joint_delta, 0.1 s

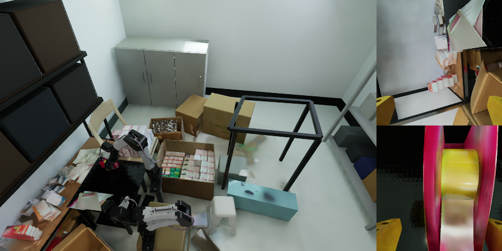R joints -22 102 58 -23 -8 -9, 367 -306 55, 42 -1 -91, -17 -98 -7, 75. L joints 1 24 17 -18 30 102, 231 111 184, 80 -47 -36, -32 17 -93, 84. Camera -229 623 1300, -1 -74 -67, -100 1 0

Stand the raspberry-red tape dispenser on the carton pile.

R506552573436550510501 L500500500500500500502
